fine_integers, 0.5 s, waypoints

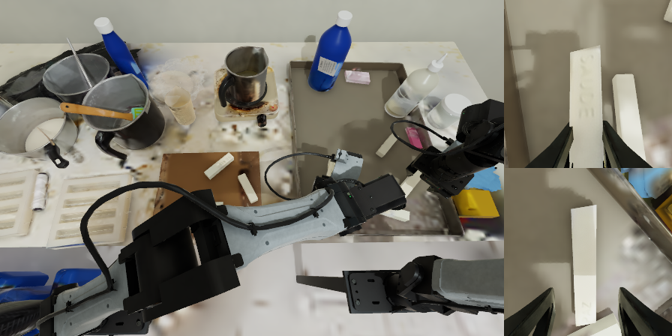R 242 -451 68, 12 -16 -98, -77 -64 1, 55. L 244 -220 60, 59 -25 -77, -35 -94 4, 24. Camera 53 -4 599, 42 -3 -91, -6 -100 0
24204,-45115,6772,27457,-12954,2670,5541,24430,-22022,6042,27785,-4765,9946,2434

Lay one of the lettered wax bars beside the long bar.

24197,-45107,6765,27460,-12954,2667,5630,24439,-21499,4020,28142,-4771,10227,0
